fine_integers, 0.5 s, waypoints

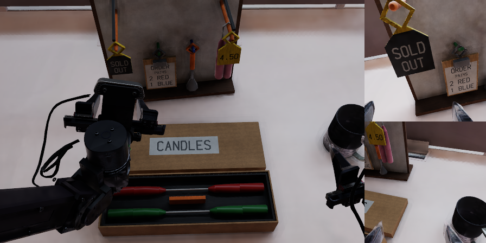R 310 -255 213, 92 27 -29, 28 -96 0, 57. L 449 132 174, 99 7 -12, 4 -98 -21, 68. Camera 4 -1 721, 58 2 -82, 2 -100 -1
30998,-25481,21328,-23675,-3477,-17655,5654,44879,13230,17385,-22203,1576,-19470,6774

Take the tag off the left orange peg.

31363,-25596,21778,-23544,-3316,-17870,5650,45214,12788,18814,-21580,-1598,-21522,6806
